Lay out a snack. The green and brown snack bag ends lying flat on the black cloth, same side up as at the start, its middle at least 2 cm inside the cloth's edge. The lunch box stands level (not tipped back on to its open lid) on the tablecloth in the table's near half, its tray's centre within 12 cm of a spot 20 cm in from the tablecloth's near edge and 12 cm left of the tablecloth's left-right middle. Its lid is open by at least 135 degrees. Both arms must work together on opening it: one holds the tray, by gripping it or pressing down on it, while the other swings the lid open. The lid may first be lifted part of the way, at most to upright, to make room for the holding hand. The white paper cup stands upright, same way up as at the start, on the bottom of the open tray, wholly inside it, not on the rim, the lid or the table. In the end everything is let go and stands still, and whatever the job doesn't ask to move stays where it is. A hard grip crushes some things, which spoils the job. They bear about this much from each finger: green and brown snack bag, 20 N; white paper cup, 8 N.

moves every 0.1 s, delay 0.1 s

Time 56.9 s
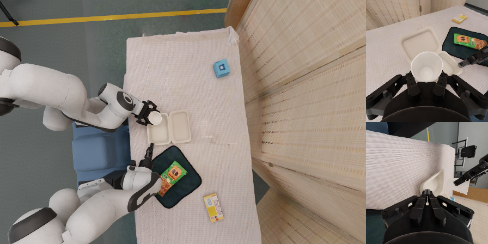C586 R456773239515559579512419558002e411626178 L464759275559575469453500412058e374620290

L497504464500508500500
L498516476500505501500
L501522490500503500500
L501524495
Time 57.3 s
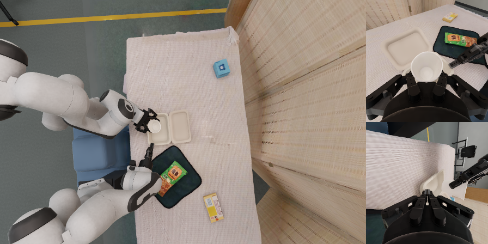C586 R456773239515559579512419558002e411626178 L462763264555575463445499417058e378620288

L502518497
L502513499
L501512500
L501511501
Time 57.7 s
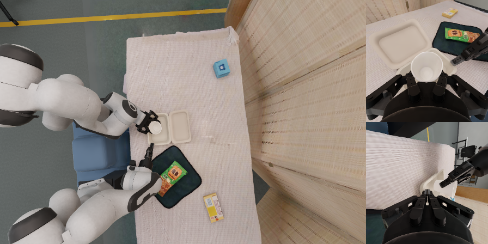C586 R456773239515559579512419558002e411626178 L462770263555574462444499417058e387622284

L502506501
L502505501
L501506501
L501509500
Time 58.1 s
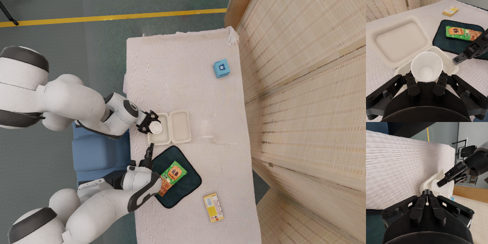C586 R456773239515559579512419558002e411626178 L462773263555574462444499417058e391622283

L501509500
L502506501
L501503501500500499511
L502501501500500499511
